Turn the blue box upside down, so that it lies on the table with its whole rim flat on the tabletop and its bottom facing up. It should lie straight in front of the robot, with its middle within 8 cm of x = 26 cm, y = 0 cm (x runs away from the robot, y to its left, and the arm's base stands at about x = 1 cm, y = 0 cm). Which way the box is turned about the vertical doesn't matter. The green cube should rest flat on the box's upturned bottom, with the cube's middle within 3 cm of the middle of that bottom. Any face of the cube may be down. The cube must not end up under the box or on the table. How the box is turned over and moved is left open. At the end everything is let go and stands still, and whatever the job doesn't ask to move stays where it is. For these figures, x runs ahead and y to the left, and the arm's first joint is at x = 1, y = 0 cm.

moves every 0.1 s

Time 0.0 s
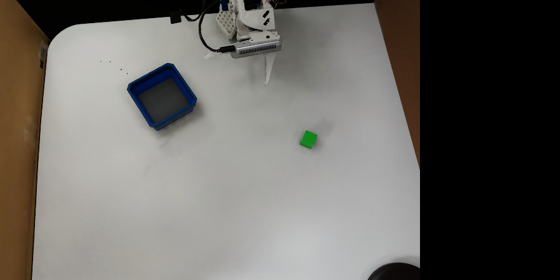C570 R521668340514556418599500517114

R495495498499496510491
R491488495498492520491
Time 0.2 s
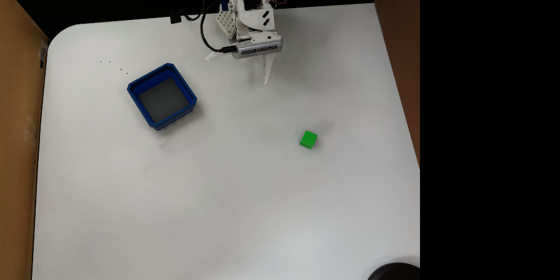C570 R520668340512558420597510522109

R481483492499489533477
R474481491500486543482
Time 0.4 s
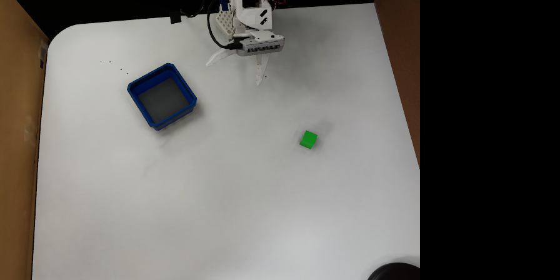C570 R517665339507559420591529529100

R469483492503486545475
R466487493505487545485
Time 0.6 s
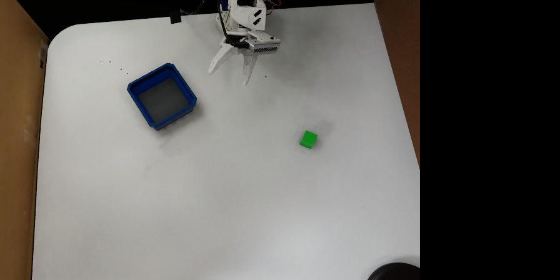C570 R509661337493562422566562543081

R463490496509487544481
R461493499512487544488
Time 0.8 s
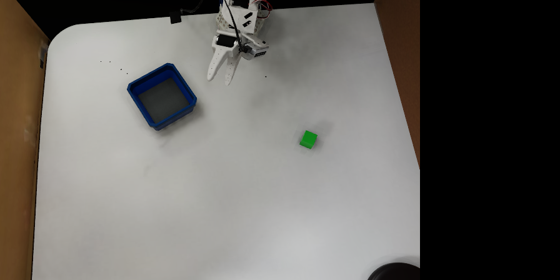C570 R502660336481564425536575555070

R459496503515487542486
R458498506518487542492
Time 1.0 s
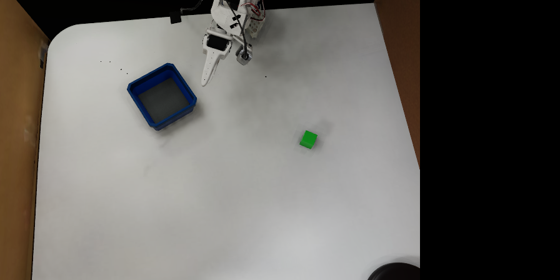C570 R496660337472564429513576564064

R455503511522488539490
R453508515525489538493
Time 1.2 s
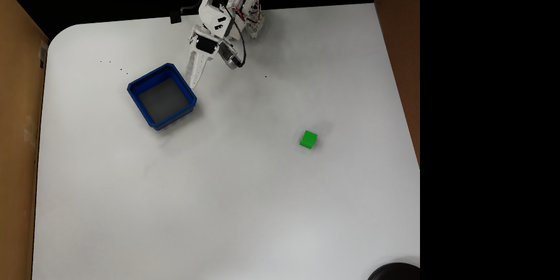C570 R485661339457565437476559577056

R452515522530488536492
R452520528533489533500
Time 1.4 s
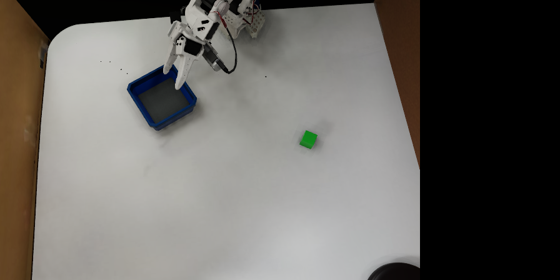C570 R475664344446565446455531583051

R463519526527492524500
R474516522521495515500
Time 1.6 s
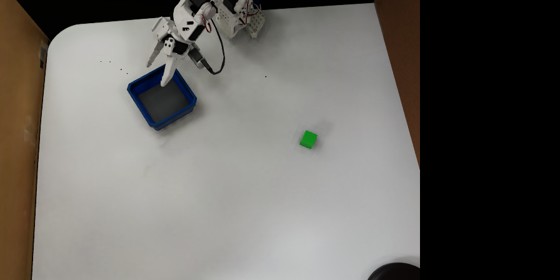C570 R468668349438564454446508584050

R487509512511498507500
R496503505503500502500
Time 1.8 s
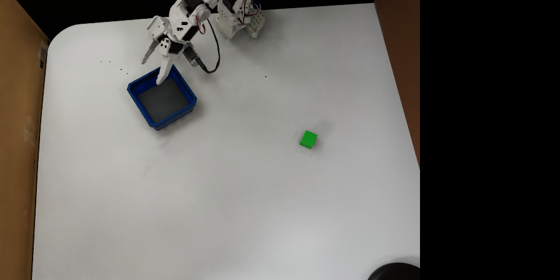C570 R466670351437565458445501584050

hold
hold
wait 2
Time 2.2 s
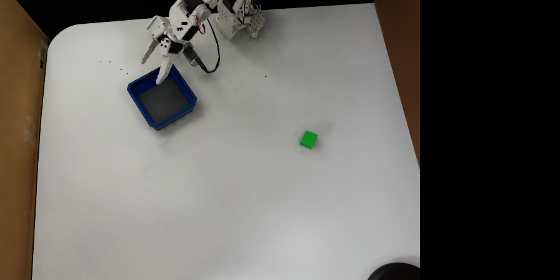C570 R466670351437565458445501584050

R498507499
R498516498
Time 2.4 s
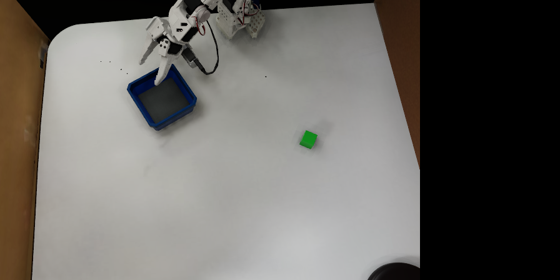C570 R465671350435562457445501584050

R500523500
R500523500
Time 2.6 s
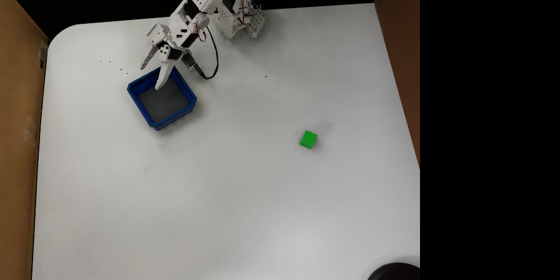C570 R464675350435563457445501584050

R502515498501499498483
R504507497501498498483
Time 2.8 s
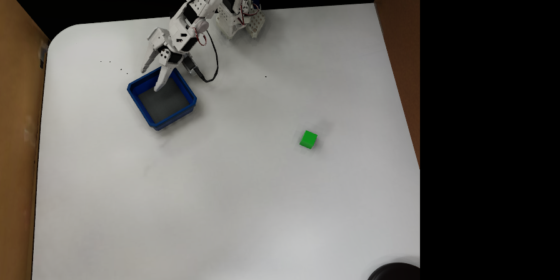C570 R464677350436564457445501584045

R505501493500496500460
R507501490500494500465
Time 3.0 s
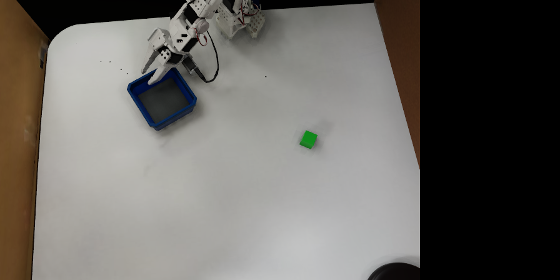C570 R465677349436564456444501583015

R506501492500496500478
R504501497500498499494
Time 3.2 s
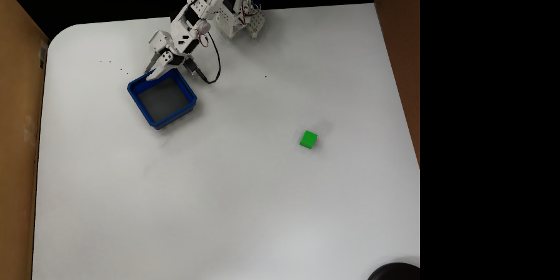C570 R466677348437563455442501582008

R503501498501499499494
R502501498500499500494
R502501498
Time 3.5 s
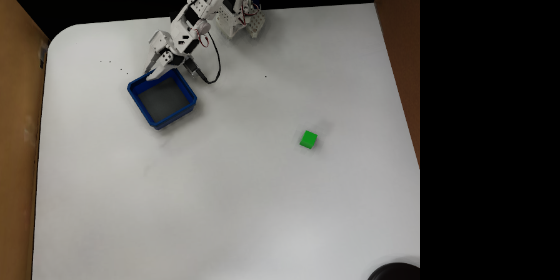C570 R466677348437563455442501581008

R502501498
hold
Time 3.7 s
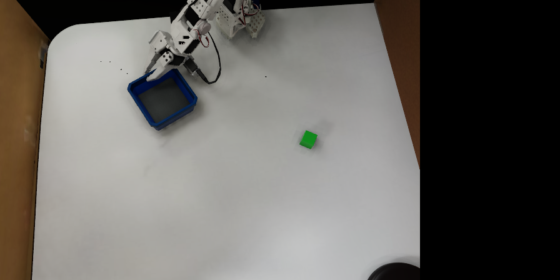C570 R466677348437563454442501581008

R502501499
hold
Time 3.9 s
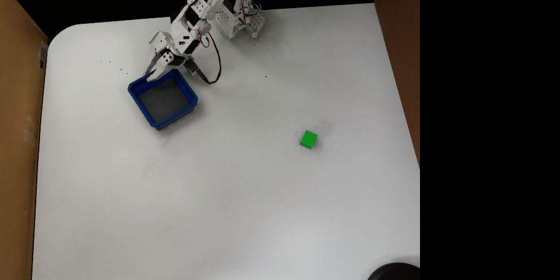C570 R466677348437563454441501581008

hold
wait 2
R502487497496502498494
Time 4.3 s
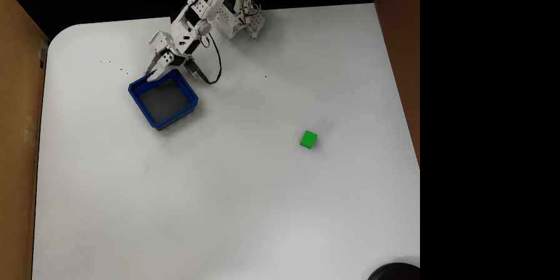C570 R467677348438564454441502581008

R503473494491505496494
R506462486481508493494
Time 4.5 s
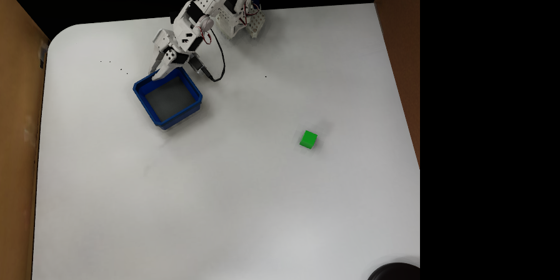C570 R469674347442567453446511583008

R506454478473511492494
R513459470467510487494
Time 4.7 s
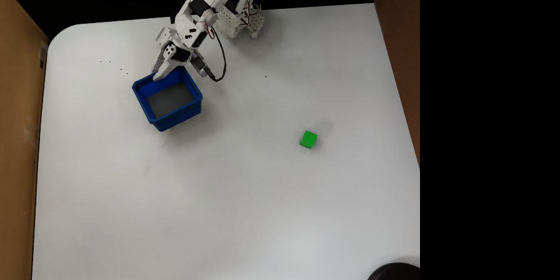C570 R471667342444563446456532584008

R520468468464509482494
R528476467465506477494
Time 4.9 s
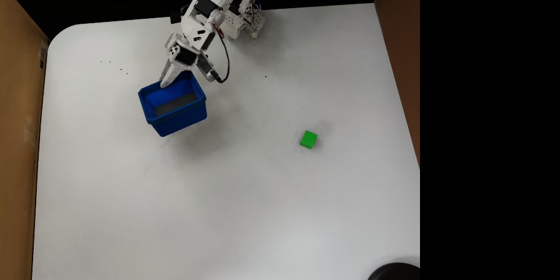C570 R476664336450559437471557577008

R533477466464504473494
R537479467464503469494
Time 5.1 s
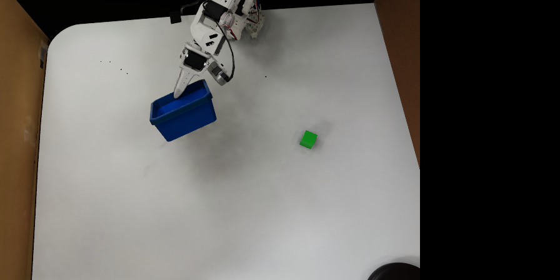C570 R484660329458552425490579560008

R539484470468501466494
R540489474472499464494
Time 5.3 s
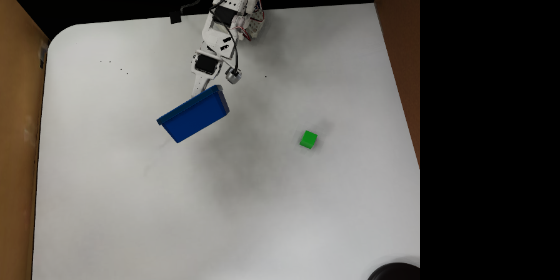C570 R492657323469543415514590541008

R540494477475498462494
R542499479480496460494
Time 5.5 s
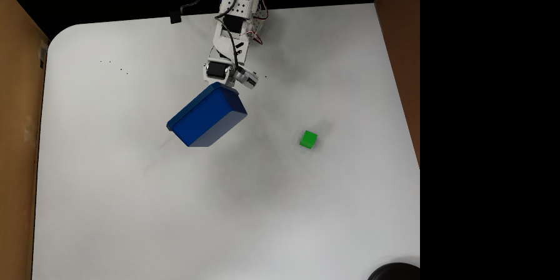C570 R500657319481536409541588526008

R544502480483494458494
R544504483486493459494
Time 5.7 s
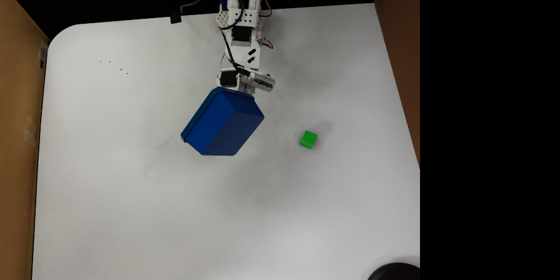C570 R509659315495531405565573520008

R545506485488492458494
R541507490490493459494
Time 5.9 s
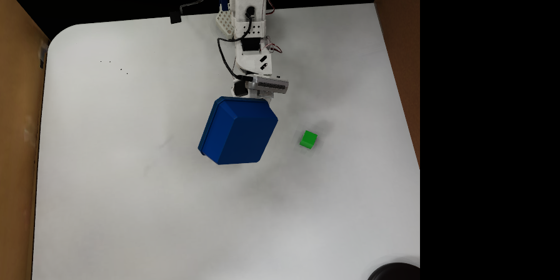C570 R518662313507524403584550519008

R538508494492493459494
R531520499493493462494
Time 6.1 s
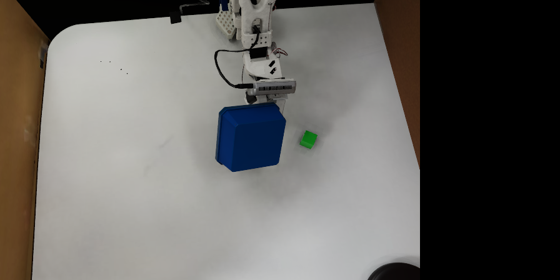C570 R526665313517516403595524521008

R526529502493494464494
R514531503498496478494
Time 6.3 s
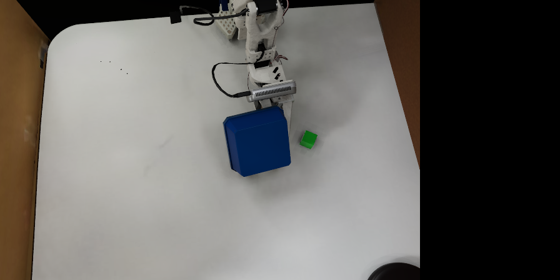C570 R530672314524510403597502524008

R504526501500499494494
R499510497496501497494
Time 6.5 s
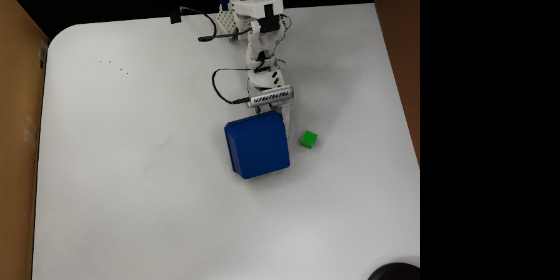C570 R531677315525510404597500525008

R499503497497501498494
R499498497497501498494
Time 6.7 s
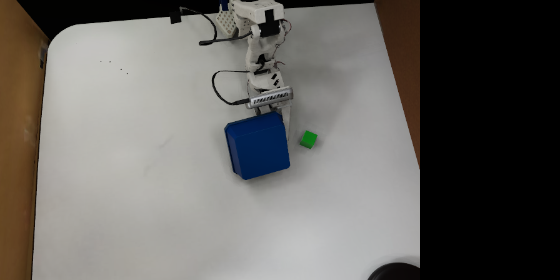C570 R531677315525508403597499525008

R499497497497501498494
R499496497
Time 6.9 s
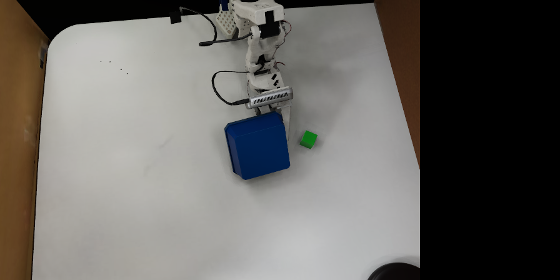C570 R531677315525507403597499525008

R499496497
R499496497
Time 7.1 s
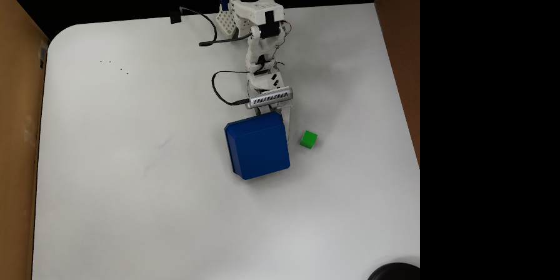C570 R531677315525507403597499525008

R499496498
R499497498
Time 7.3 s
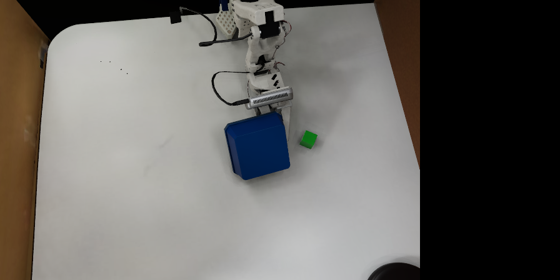C570 R531677315525507403597498525008

R500498498
R500498499
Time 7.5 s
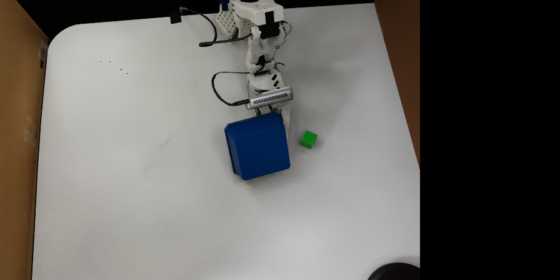C570 R531677314525506403597498525008

hold
R500498499
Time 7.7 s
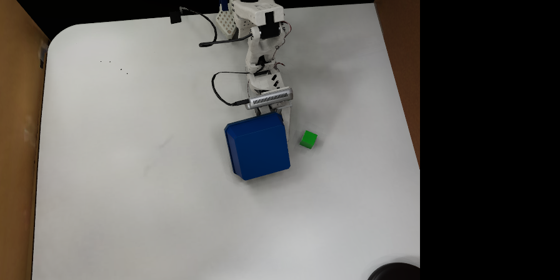C570 R531677314525506403597498525008

hold
hold
R500502503502500501514
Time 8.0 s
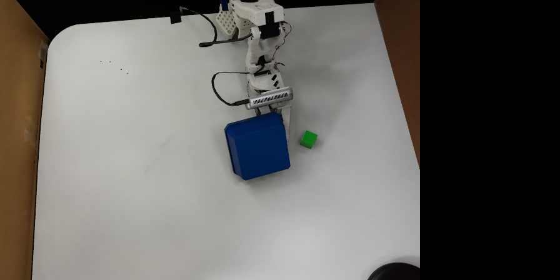C570 R531677314525506403597498525008

R499503505
R498507509506500502506
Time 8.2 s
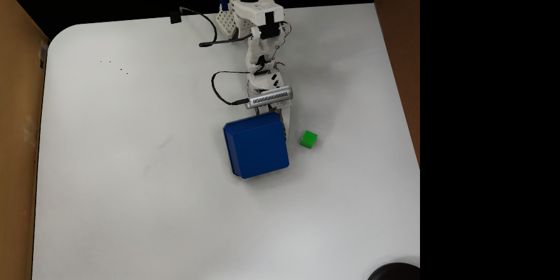C570 R531677315525507403597498525018

R497511512510500503500
R497513514512500505500
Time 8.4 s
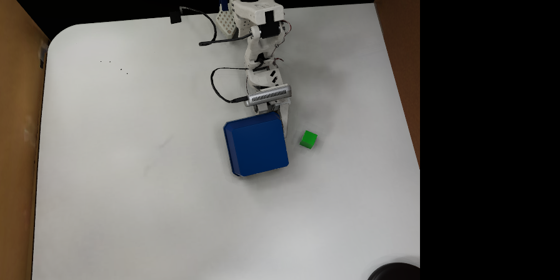C570 R530679317525513404597498524016

R497514516514499506500
R497514517515499505504
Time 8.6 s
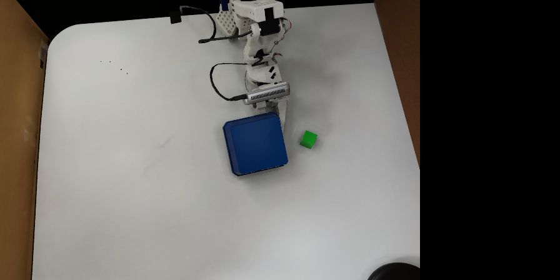C570 R530682320524522406597498524016

R496511516512500504500
R496509516511500504500
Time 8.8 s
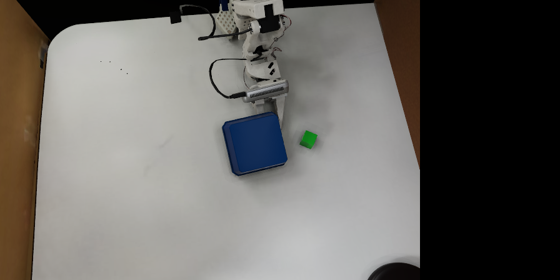C570 R529683323524527407597498524019

R496508517512499504500
R496505519513499504500
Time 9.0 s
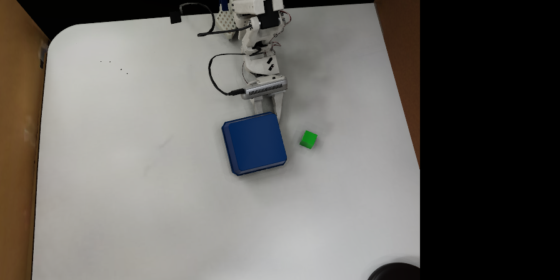C570 R528685327523537410597498524019

R496501521514499504500
R497499519512499504500
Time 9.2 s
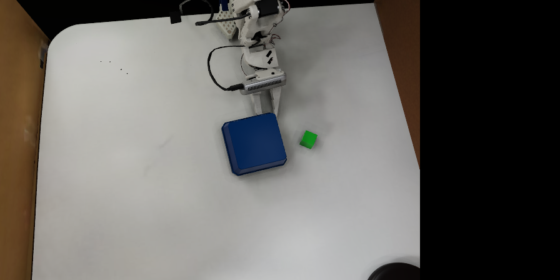C570 R527685330522546414597498524019

R497498515509499503500
R499500509505499502500
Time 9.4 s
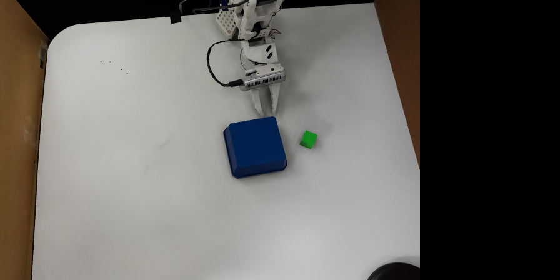C570 R527684332522549416597498524019

R500501505502499502500
R500502504503499502500
